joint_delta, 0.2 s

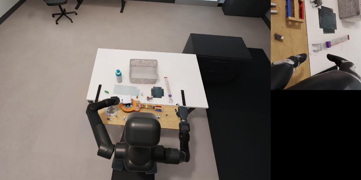R joints -7 -33 -15 -30 -53 8 32, 428 -323 177, 62 33 -71, 77 -7 64, 36, tips -17 91 168, -16 149 178, -33 104 137, -39 104 115, -53 104 115. L joints -75 43 -103 16 42 -10 20, 501 132 56, 9 3 -100, 11 -99 -2, 14, tips 42 112 146, 41 157 144, 50 116 106, 63 116 91, 86 113 82. Camera -88 29 1286, 52 3 -86, 8 -100 2

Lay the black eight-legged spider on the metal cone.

R500500500500500500500505t500501500i500500500 L501500498502498499500486t500500500l500500500
